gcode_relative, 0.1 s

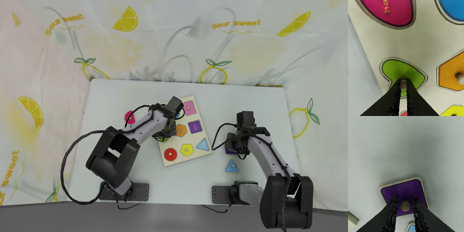R 200 -227 19, 6 0 -100, -29 -96 -2, 23. L 246 77 22, 1 0 -100, 13 -99 1, 10. Camera -5 42 910, 36 -1 -93, 3 -100 2

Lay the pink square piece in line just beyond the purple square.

T1 G91 G1 X-0.1 Y0.0 Z1.9 A0.0 B0.0 C0.0 S23.4
T2 G91 G1 X-0.2 Y0.2 Z3.0 A0.0 B0.0 C0.0 S4.5
